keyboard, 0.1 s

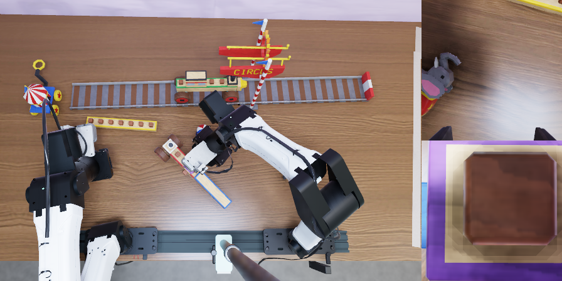R -16 823 188, -50 84 -22, -70 -24 67, 31. L -270 743 163, -6 91 42, 98 -2 19, 47. Camera 912, 2 96 28, 100 -2 0

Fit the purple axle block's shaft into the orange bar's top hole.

R> f4 w1 x31 L> s1
